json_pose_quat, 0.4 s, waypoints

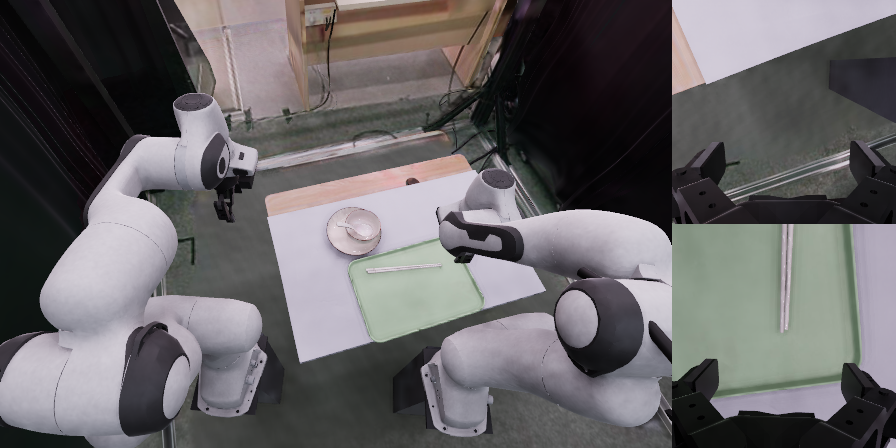R 330 -299 159, -1 0 -100, 98 18 -1, 85. L 319 312 318, -4 -2 -100, -100 -2 4, 85. Camera -183 33 1122, 50 2 -86, 7 -100 2
{"right": {"position": [0.330, -0.299, 0.159], "rotation": [0.001, -0.639, -0.769, 0.003], "gripper": 0.085}, "left": {"position": [0.319, 0.312, 0.318], "rotation": [0.021, 0.713, -0.701, -0.005], "gripper": 0.085}}

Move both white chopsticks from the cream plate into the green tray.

{"right": {"position": [0.329, -0.297, 0.162], "rotation": [0.002, -0.641, -0.767, 0.003]}}
